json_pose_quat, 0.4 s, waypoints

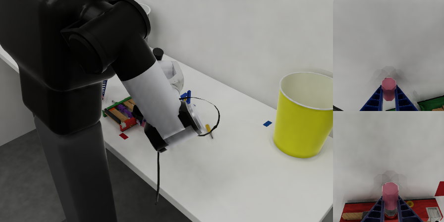R 222 -10 27, 1 28 -96, -100 6 1, 18. L 219 252 26, -9 -22 -97, 88 -47 3, 17. Camera -364 -746 822, 54 56 -62, 72 -70 -1
{"right": {"position": [0.222, -0.010, 0.027], "rotation": [0.101, -0.680, 0.719, 0.100], "gripper": 0.018}, "left": {"position": [0.219, 0.252, 0.026], "rotation": [0.074, 0.852, 0.510, -0.095], "gripper": 0.017}}

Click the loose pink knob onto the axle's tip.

{"right": {"position": [0.222, -0.010, 0.028], "gripper": 0.003}, "left": {"position": [0.226, 0.223, 0.025], "rotation": [0.118, 0.717, 0.676, -0.123], "gripper": 0.003}}
